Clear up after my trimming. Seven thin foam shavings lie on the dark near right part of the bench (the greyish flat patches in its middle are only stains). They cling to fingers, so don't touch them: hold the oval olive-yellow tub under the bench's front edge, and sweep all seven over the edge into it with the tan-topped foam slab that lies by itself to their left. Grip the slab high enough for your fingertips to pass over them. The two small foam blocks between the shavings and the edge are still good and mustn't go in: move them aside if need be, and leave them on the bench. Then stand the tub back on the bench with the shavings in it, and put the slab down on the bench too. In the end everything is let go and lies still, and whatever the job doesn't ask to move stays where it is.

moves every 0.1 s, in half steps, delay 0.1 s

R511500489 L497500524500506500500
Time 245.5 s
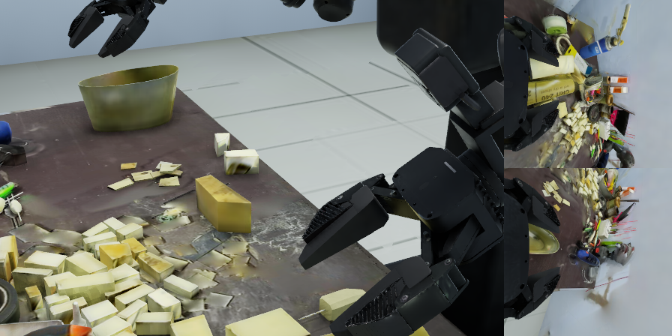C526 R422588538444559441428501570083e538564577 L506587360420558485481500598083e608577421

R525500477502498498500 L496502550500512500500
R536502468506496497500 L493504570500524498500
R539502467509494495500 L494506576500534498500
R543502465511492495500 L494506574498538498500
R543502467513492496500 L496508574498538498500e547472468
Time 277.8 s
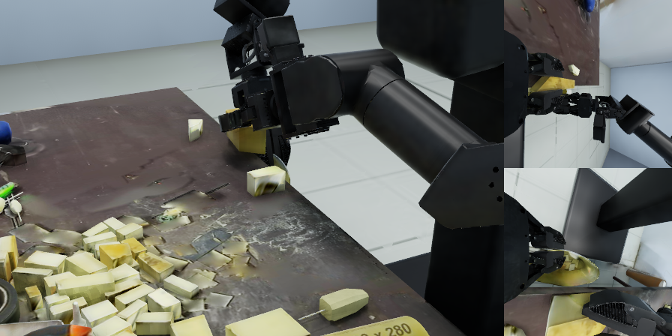C526 R509639533522586454421488440005e530518603 L493607516462546580590500543030e571578401

L504478482
L504482484
L502486486
L502488488
L501490490
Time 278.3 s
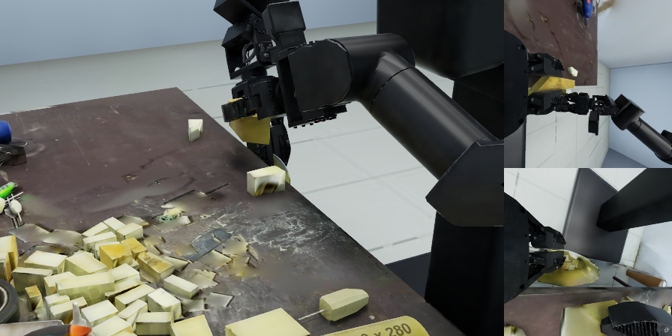C526 R509639533522586454421488440005e530518603 L495602513461546580590500544030e572578398

L501492492
L501492492
L501492492
L501494492
L501498494
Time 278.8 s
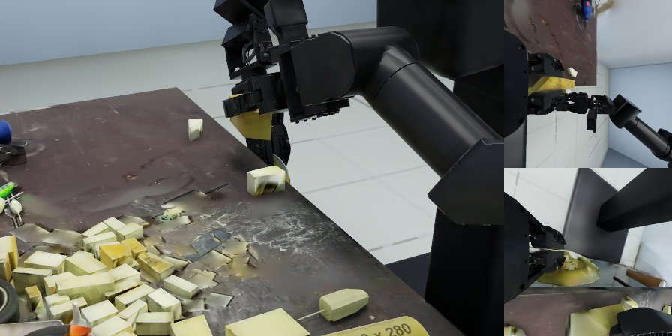C526 R509639533522586454421488440005e531518603 L495600511461546580590500544030e573577397

L499500496
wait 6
R523498511 L498502482
R546498522 L494500465
R545470514 L490500454
R526440501 L490498454
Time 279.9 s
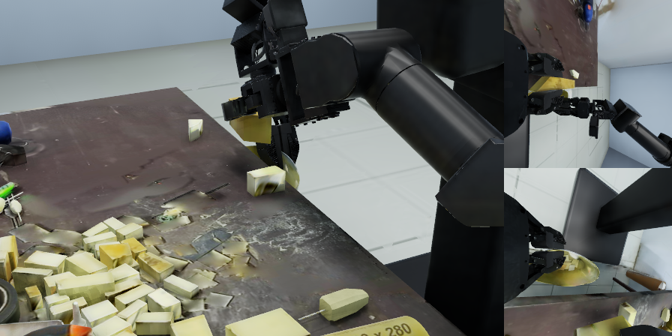C526 R514638536522586454421488440005e535515603 L495600507462546580590500544030e574576394

R511446493 L492500467
R507446493 L491498473
R505434491 L493498473
R504424486 L492500465
R501448490 L495500475
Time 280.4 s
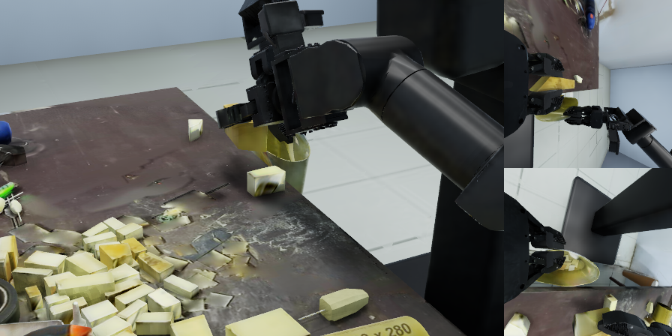C526 R517623535522586454421489440005e547506602 L493600498461546580590500544030e576573388

R503450490 L495498477
R505438491 L495496475
R506426489 L492500467
R501450492 L493500477
R501450492 L493500475
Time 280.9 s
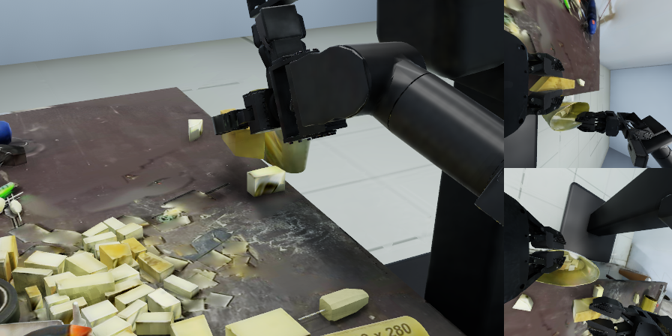C526 R518608533522586454421488440005e556498599 L492599492461546580590500544030e578570384

R501436490 L494500469
R502430488 L491502463
R484444482e517490490 L490504456
R465454473e496510503 L488502450
R444474467 L487504444e520486482
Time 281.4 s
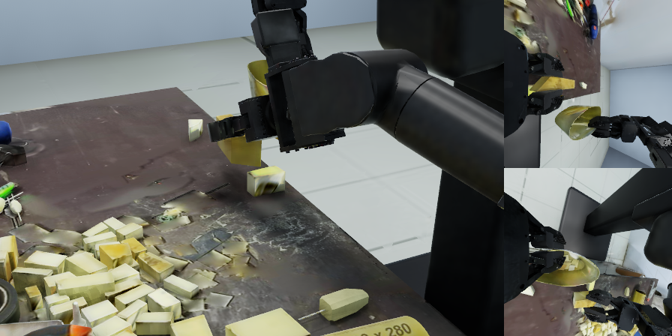C526 R517594529523586454421489440005e561493596 L491599484462546580590500543030e580567379

R436490464 L487502444e520486484
R432498465 L489504444
R432498465 L491504444
R432500467 L491504446
R432500467 L489504446
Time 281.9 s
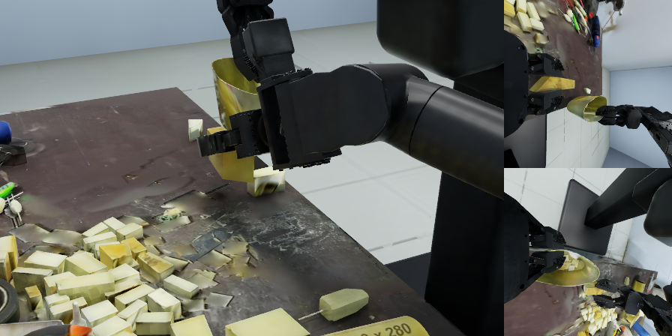C526 R501592520523586454421489440005e545501602 L488599470461546580590500543030e584563374

R432500467 L489506446
R432500467 L489510446
R433508469 L492520455
R435514469 L493530463
R456534480 L497542477
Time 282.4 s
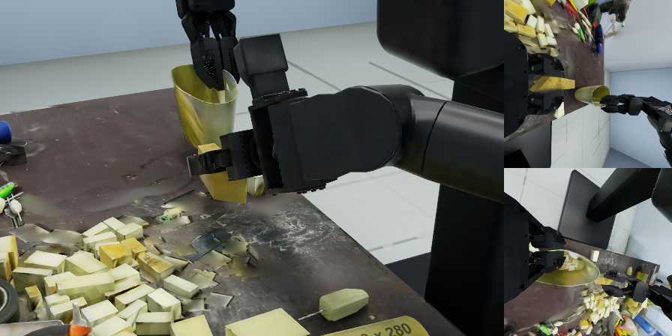C526 R485593512523586454421488440005e525507603 L486601458461546580590500543030e586559371

R477550491 L500546488
R494556501 L504544499
R502552502 L504538502e506518519
R504530502500500498522 L503524504500500498523e504514515
R504512502500498498522 L501508504502500498523
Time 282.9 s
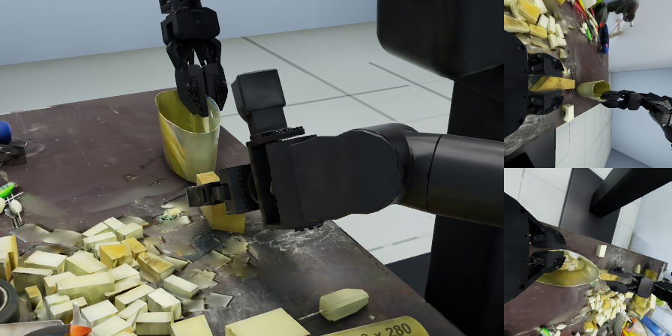C526 R481603510522586454421488440006e514509601 L485610456461547580590500544031e587561372

R502502500500498500518 L500502500500500500519
R502502500500500500508e504508501 L500502500500500500508
hold
hold
hold
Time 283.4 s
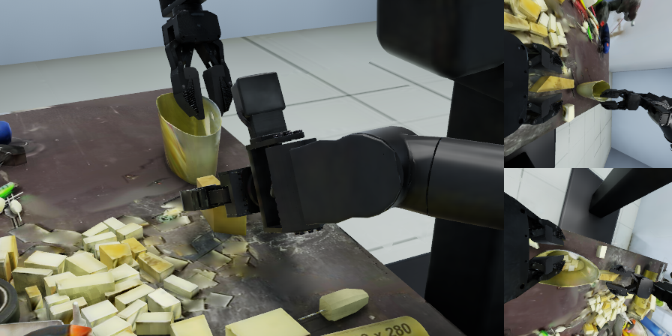C526 R481604510522586453421488440025e514510601 L485610456462546580590500543051e587561373

hold
R497480506 L502482496
R495460509 L505464491
R488438513 L506442483
R488426515 L507434477
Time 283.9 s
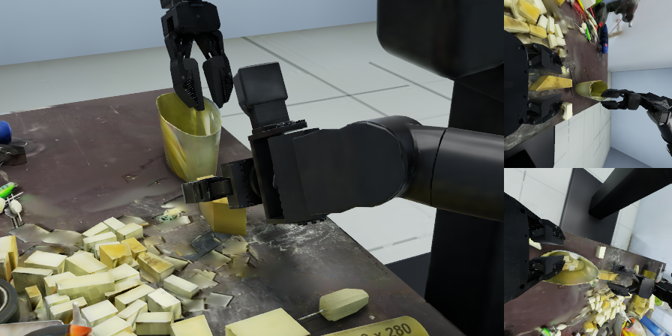C526 R481599512523586454421489440026e517510602 L486606455462546580590499543051e588560371

R487438510 L505442480
R489454507 L504456486
R496476503 L503478492
R496490499 L499492496
hold
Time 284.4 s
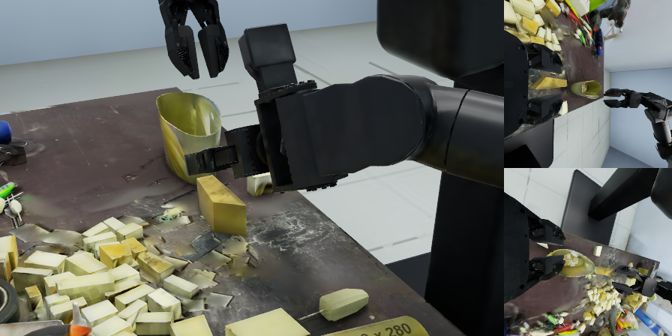C526 R479588514522586454421488440026e523509603 L488596452462546580590500543051e590555367

hold
hold
hold
hold
hold
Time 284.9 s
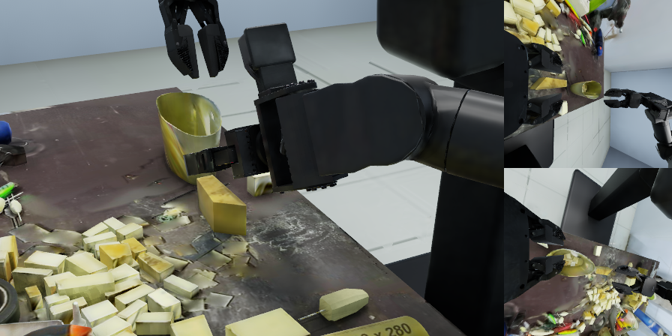C526 R479588514522586454421488440026e523509603 L487596451462546580590500543051e590555367

hold
hold
hold
hold
hold
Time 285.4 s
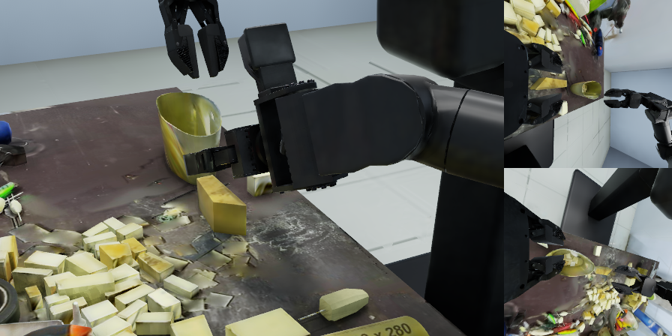C526 R479588514522586454421488440026e523509603 L487596451462546580590500543051e590554367

hold
hold
hold
hold
hold
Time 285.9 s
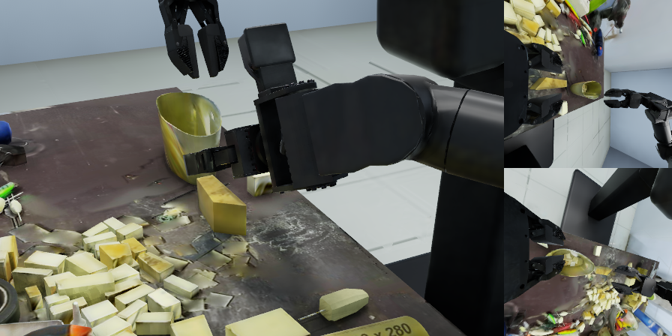C526 R479588514522586454421488440026e523509603 L487596451462546580590500543051e590554367

done
